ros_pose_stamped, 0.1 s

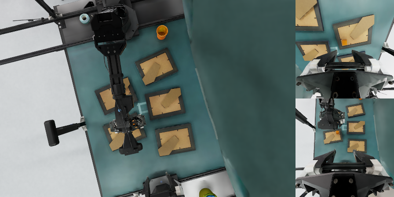R 3 -268 277, 1 60 -80, 100 -2 0, 65. L -64 -56 114, -1 -10 -99, -100 6 0, 55. Camera 36 2 940, 1 4 -100, 97 -26 0
right_pose: {position: {x: 0.0033, y: -0.2682, z: 0.2768}, orientation: {x: -0.678, y: -0.665, z: -0.223, w: 0.221}}
right_gripper: {position: 0.0652}
left_pose: {position: {x: -0.0640, y: -0.0560, z: 0.1136}, orientation: {x: 0.684, y: -0.728, z: 0.034, w: 0.038}}
left_gripper: {position: 0.0549}

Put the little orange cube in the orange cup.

right_pose: {position: {x: 0.0023, y: -0.2678, z: 0.2835}, orientation: {x: -0.674, y: -0.667, z: -0.225, w: 0.225}}
left_pose: {position: {x: -0.0683, y: -0.0636, z: 0.1177}, orientation: {x: 0.684, y: -0.729, z: 0.026, w: 0.026}}
left_gripper: {position: 0.0543}
